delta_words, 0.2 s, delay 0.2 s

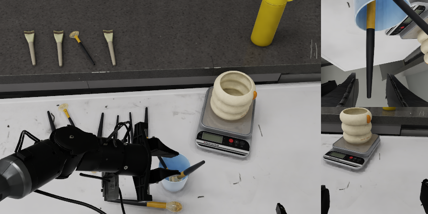R 277 572 180, -8 31 95, 99 -4 10, 100. L 20 551 260, 78 59 19, -7 -23 97, 31. Camera 717, 0 81 59, 100 0 0

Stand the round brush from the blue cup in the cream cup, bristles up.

L right 3 near 4 tipnear 1 cw 1 close 1
